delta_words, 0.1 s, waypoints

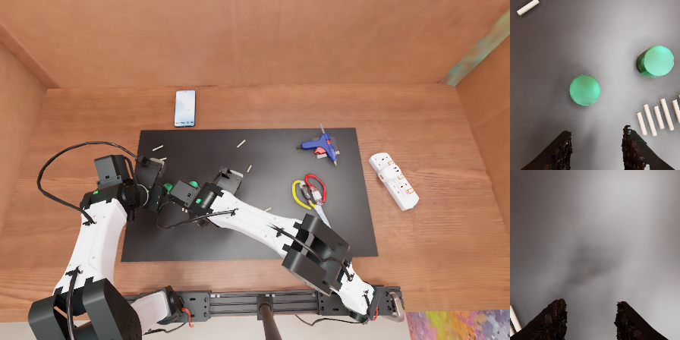R -79 779 202, 10 93 35, 93 4 -37, 30. L -269 750 223, 13 91 39, 96 -2 -29, 30. Camera 853, 1 93 36, 100 -1 0

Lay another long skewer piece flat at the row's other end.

R right 93 down 7 near 10 tipnear 8 cw 32 tipleft 4 open 1 L right 80 up 1 away 71 cw 8 tipleft 1 open 1
